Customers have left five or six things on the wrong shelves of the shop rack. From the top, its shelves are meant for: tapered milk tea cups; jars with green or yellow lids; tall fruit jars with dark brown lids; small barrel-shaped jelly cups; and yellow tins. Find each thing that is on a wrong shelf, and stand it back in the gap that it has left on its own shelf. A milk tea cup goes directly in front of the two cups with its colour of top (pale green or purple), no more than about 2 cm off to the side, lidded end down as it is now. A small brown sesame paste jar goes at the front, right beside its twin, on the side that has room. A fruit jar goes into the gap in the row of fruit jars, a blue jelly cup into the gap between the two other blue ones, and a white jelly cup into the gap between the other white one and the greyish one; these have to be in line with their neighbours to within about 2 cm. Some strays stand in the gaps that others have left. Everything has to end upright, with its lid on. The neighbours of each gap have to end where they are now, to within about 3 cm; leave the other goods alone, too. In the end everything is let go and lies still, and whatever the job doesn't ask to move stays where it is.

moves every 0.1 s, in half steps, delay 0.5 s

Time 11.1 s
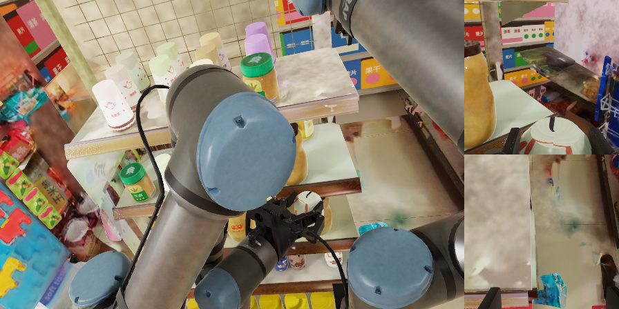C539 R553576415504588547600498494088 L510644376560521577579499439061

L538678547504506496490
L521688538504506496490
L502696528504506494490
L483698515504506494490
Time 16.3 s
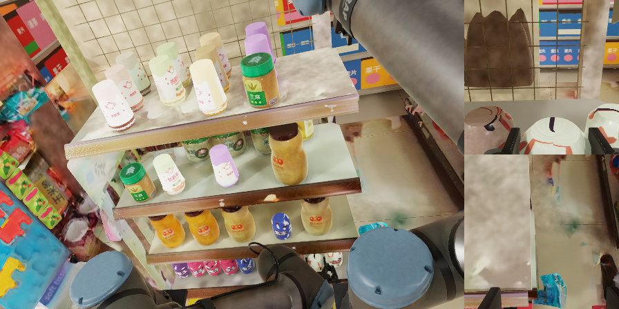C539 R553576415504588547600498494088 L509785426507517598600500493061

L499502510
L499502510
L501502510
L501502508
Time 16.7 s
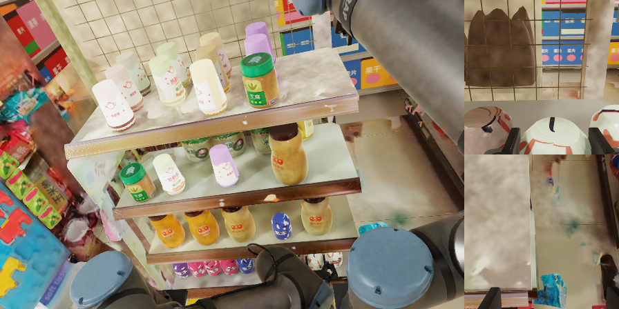C539 R553576415504588547600498494088 L509787429506517598600500494061

L501502508
L501502506
L499502506
L499502506
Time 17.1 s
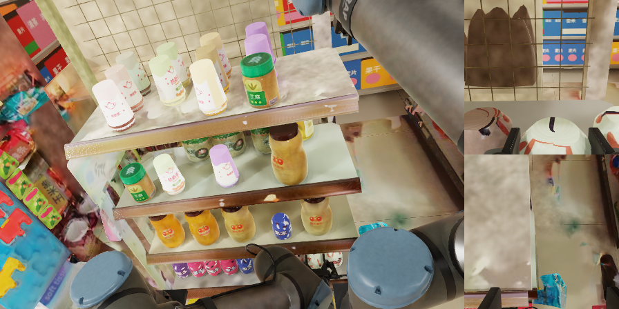C539 R553576415504588547600498494088 L509787431505517598600500495061

L500502504
L502502504
L500500504
L500500504
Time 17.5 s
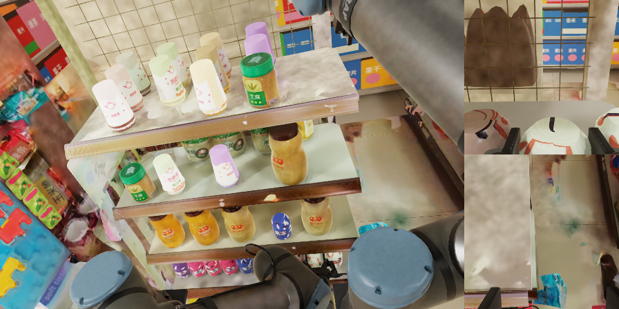C539 R553576415504588547600498494088 L510787432505517598600500495061

L500502504
L501502506
L501502506
L499502506
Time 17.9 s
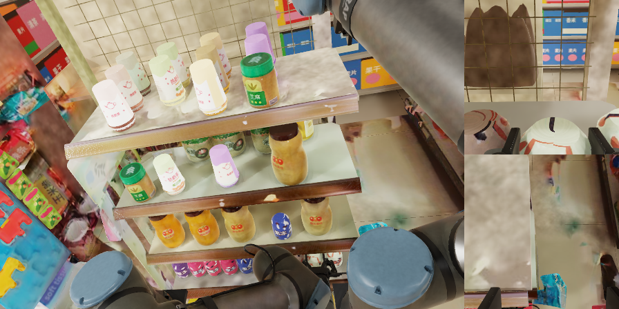C539 R553576415504588547600498494088 L510788433505517598600500495060

L500504504
L500504504
L500504500500500500514
L500504500500500502509
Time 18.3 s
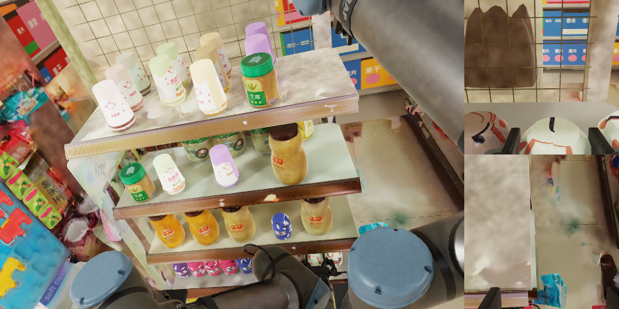C539 R553576415504588547600498494088 L510788434505517598600500495060

L498504500500500502509
hold
hold
hold
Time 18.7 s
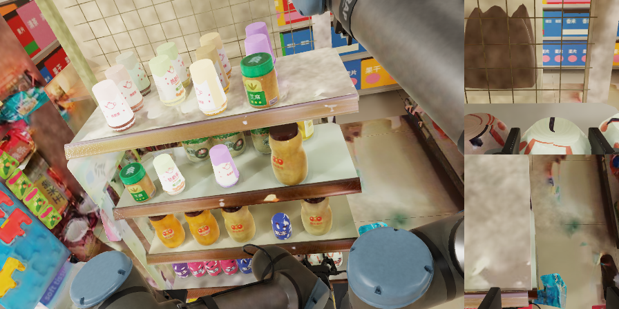C539 R553576415504588547600498494088 L510788434505517598600499495060

hold
hold
hold
hold
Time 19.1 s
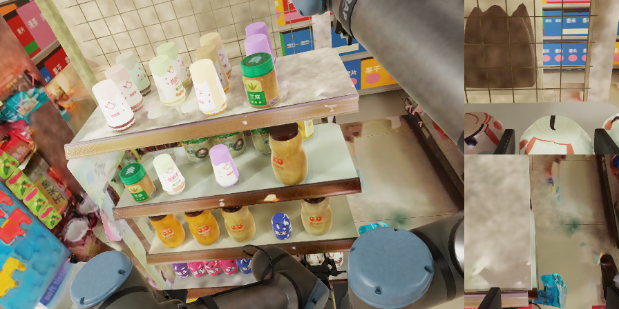C539 R553576415504588547600498494088 L510788435505517598600500495070

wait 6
L499500488500502500500
L498500476500504500500
L499500466500506500500
L501498468500508498500
L503496468500508498500
L503496470500508498500
L501496470500508500500
L499496470500508500500
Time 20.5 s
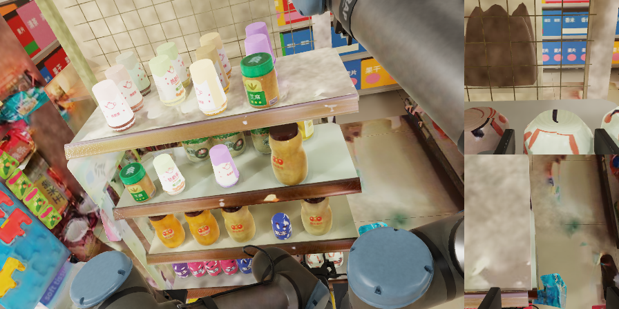C539 R553576415504588547600498494088 L509789431507517598600501493070

L499496468500508500500
L499496470500508500500
L496494472500510500518
L494490471498512500518
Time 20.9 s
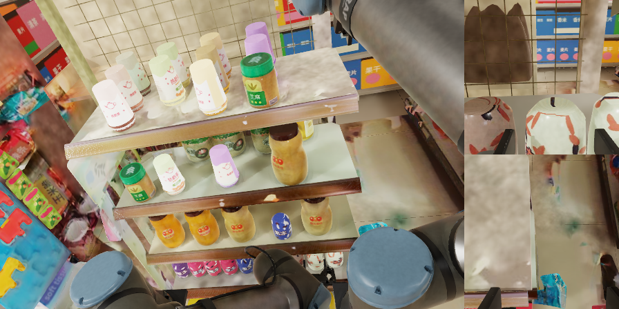C539 R553576415504588547600498494088 L508789426511517598599500489070

L492486473498516498518
L490482477496518498500
L493486487498512498500
L488470481494516501500
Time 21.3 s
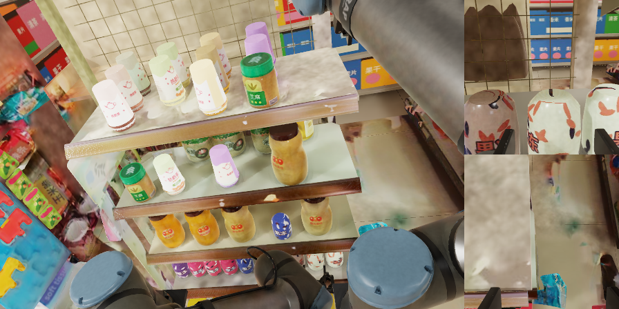C539 R553576415504588547600498494088 L507788419516518597599501483070

L482454474490522501500
L475428464477522506500
L481418464471514508500
L489410469465498511500
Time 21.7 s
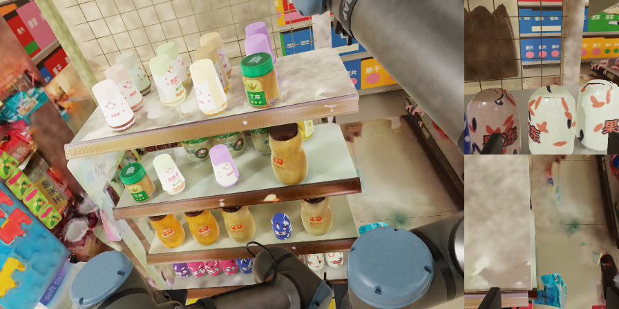C539 R553576415504588547600498494088 L505787415525519595597499475088

L494412473463490511500
L486406471465484511500
L475396466469484509500
L458386474484486505500
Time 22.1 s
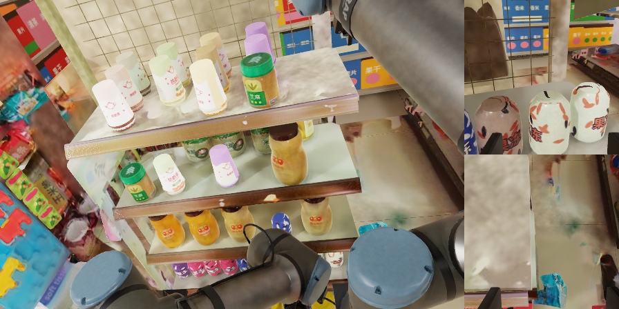C539 R553576415504588547600498494088 L501778409535529589593499464088

L451382488492490501500
L445384513502496500500
L447386530506500501500
L456400542510502499500
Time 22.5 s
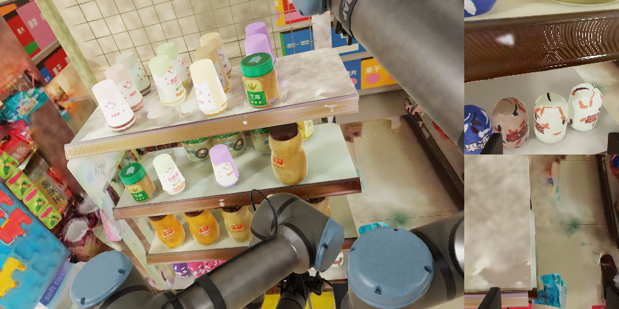C539 R553576415504588547600498494088 L497760403526552581596498471088

L464412543508502499500
L475432538
L481444533504500500500
L490466519
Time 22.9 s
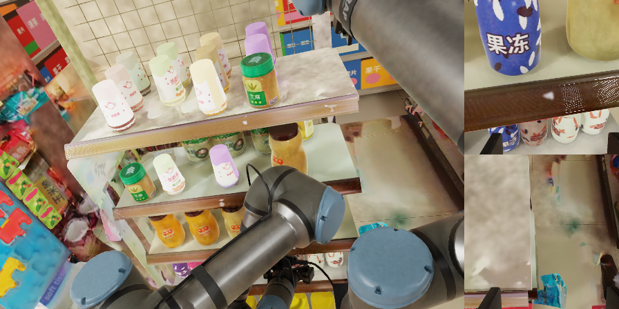C539 R553576415504588547600498494088 L488739403522554581597499475088

L495480512
L500492504
L502496502
L502498502
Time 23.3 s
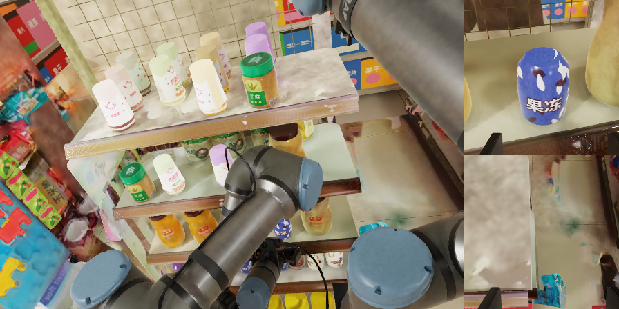C539 R553576415504588547600498494088 L482727409522551583597500474088

hold
hold
hold
hold
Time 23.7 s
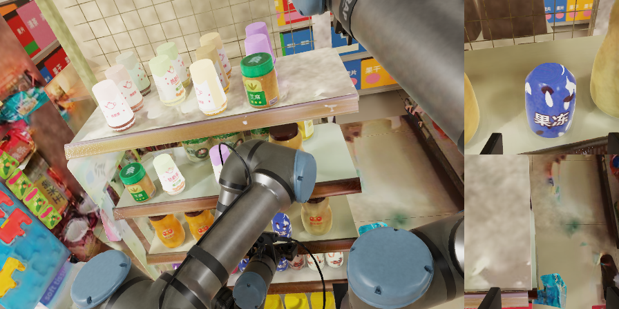C539 R553576415504588547600498494088 L481724411522551583597500474088

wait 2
L505498512508496499500
L508496525514494497500
L511498531520492496500
L508500529516494495500
L508502529516492497500
L503500530514492497500
L504502528512492499500
L502502518508496499500
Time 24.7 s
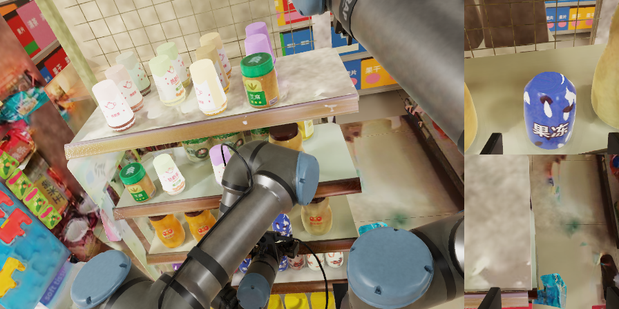C539 R553576415504588547600498494088 L482723415521544587597500477088

L503502516506496501500
L503502516506496501500
L502502520504494500500
L502502518504496498500
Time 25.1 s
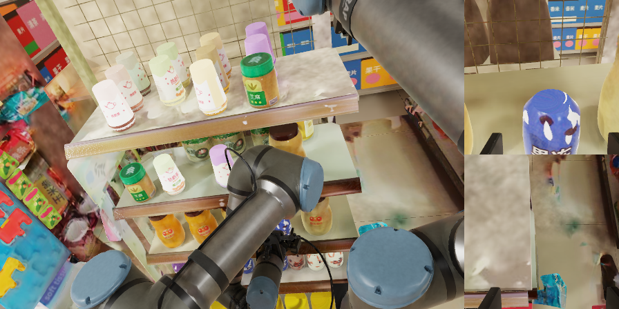C539 R553576415504588547600498494088 L484723420517535592598500482088

L503502514504496498500
L501502514
L499502512502496500500
L499504512
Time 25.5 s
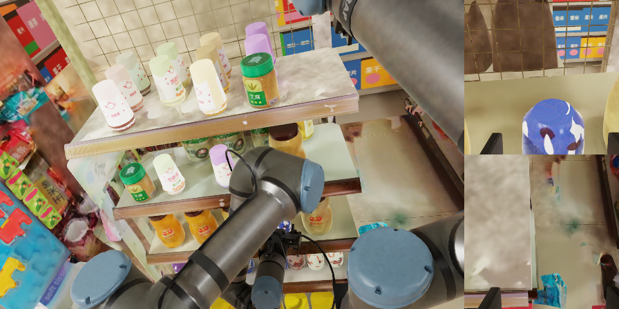C539 R553576415504588547600498494088 L484723423515531594599500484088

L501502512502496500500
L501500512
L501500510
L501500508
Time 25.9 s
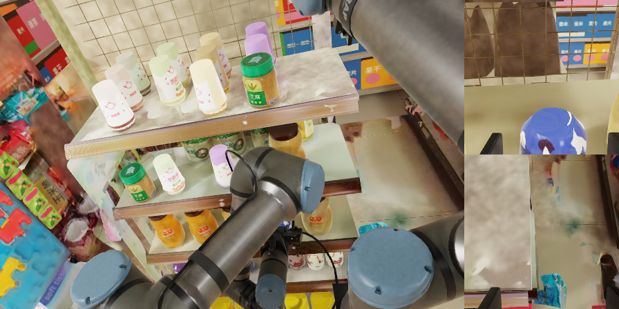C539 R553576415504588547600498494088 L485723427513529595599500486088

L502500504500498500460
L500500502500498500460
L500500500500500500460
L500500500500500500460
